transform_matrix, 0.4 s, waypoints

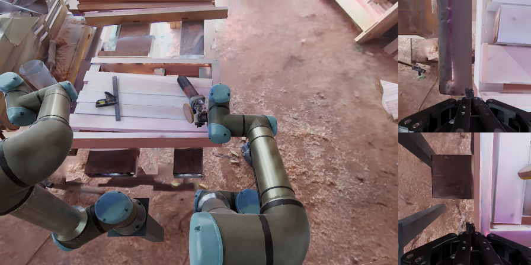R 314 -132 147, 0 0 -100, 100 -2 0, 1. L 380 607 138, 0 0 -100, -1 -100 0, 0. Camera -174 -48 1048, 50 -2 -87, -1 -100 1
right matrix: 0.015 1.000 0.000 0.314 1.000 -0.015 0.005 -0.132 0.005 0.000 -1.000 0.147; gripper: 0.001
left matrix: 1.000 -0.014 0.000 0.380 -0.014 -1.000 0.000 0.607 0.000 0.000 -1.000 0.138; gripper: 0.000

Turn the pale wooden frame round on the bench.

right matrix: 0.015 1.000 0.001 0.306 1.000 -0.015 0.004 -0.132 0.004 0.001 -1.000 0.180; gripper: 0.041
left matrix: 0.999 -0.015 0.047 0.399 -0.015 -1.000 0.002 0.611 0.047 -0.003 -0.999 0.169; gripper: 0.040
